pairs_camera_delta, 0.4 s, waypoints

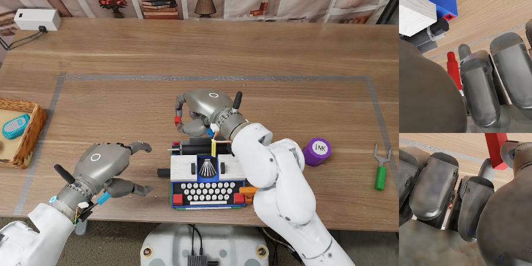R -50 -30 684, -42 34 84, -3 92 -39, 10, tips -56 -153 227, -56 -172 228, -30 -138 134, -6 -138 134, 8 -149 123. L -132 89 671, 32 28 90, -10 -94 33, 78, tips -78 121 222, -78 215 222, -35 150 122, -17 156 123, 5 158 114. Camera 778, -1 -44 -90

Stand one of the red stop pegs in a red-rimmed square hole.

R: position x=-14 y=+18 z=+18 rotation rx=-0.8 ry=-2.4 rz=+2.4 grip=-10 | L: position x=+0 y=+0 z=+0 grip=+2 thumb thumb_x=+0 thumb_y=+0 thumb_z=+0 index index_x=+0 index_y=-1 index_z=+0 little little_x=+0 little_y=+0 little_z=+0
